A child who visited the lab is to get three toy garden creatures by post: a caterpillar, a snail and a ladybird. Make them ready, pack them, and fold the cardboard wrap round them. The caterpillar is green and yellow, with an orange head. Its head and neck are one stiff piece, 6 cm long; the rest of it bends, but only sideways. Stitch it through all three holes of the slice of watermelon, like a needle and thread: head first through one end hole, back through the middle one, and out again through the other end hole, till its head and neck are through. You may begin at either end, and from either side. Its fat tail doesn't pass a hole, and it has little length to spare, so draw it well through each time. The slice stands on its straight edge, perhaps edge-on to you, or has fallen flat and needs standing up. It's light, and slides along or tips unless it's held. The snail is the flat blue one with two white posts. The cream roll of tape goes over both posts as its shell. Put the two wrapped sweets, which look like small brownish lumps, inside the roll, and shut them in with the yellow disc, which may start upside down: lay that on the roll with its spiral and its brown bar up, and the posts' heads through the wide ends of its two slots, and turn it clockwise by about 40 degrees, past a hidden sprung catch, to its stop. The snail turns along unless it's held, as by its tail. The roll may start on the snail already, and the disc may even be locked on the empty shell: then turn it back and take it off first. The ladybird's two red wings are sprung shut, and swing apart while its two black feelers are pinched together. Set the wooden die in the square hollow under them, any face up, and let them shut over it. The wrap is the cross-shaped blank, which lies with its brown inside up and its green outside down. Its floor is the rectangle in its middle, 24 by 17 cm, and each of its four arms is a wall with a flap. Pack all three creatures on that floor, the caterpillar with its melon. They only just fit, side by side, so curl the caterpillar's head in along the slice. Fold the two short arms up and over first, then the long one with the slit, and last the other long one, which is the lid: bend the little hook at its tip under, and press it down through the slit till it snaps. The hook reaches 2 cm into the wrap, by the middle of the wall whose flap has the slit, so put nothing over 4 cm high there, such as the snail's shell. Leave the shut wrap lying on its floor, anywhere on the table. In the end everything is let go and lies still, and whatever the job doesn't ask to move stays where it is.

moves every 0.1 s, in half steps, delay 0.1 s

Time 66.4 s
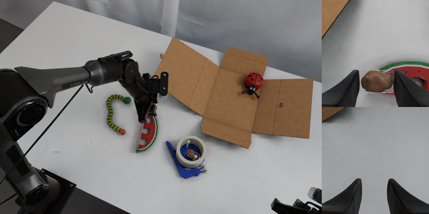C561 R582645266535577554584500446028 L495665342532595501490505401039

L572470413512572517500
L570480412512570517500
L568488412511570519500
L568492412513570518500
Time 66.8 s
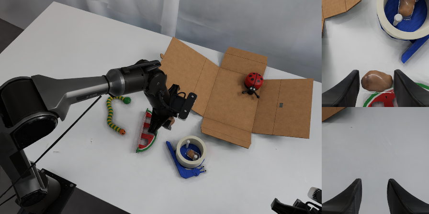C561 R582645266535577554584500446028 L510660325523597495447509416039

L559498425512562517500
L546504437509554516500
L533504457508540512500
L524504470507530510500
